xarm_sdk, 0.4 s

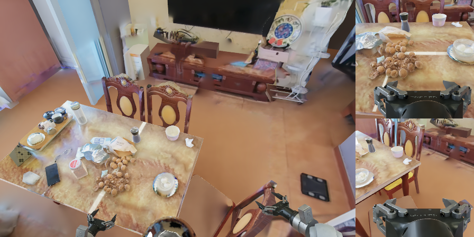R 299 -465 301, 75 31 -58, 38 -92 0, 102. L 304 344 160, 79 -20 -58, -27 -96 -4, 102. Camera -50 -9 1263, 68 -4 -73, -4 -100 1
right.set_servo_cartesian([298.9, -464.8, 301.1, -179.8, -54.7, 22.2])
right.set_gripper_position(850)
left.set_servo_cartesian([304.0, 343.9, 159.9, -175.8, -54.4, -19.3])
left.set_gripper_position(850)

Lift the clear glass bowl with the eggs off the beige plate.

left.set_servo_cartesian([321.2, 316.0, 154.5, -182.2, -52.0, -11.0])
left.set_gripper_position(727)
